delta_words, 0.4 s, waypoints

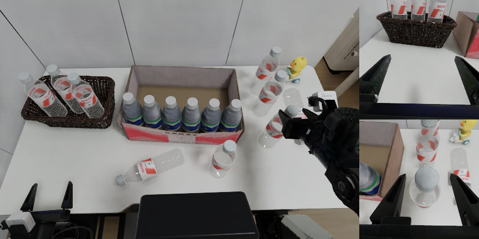R 310 492 303, -3 46 89, 100 0 4, 62. L -350 595 126, -5 2 100, 100 -6 5, 92. Camera 708, 0 87 49, 100 0 0

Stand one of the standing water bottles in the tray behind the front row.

R down 5 away 4 tipnear 1 close 40
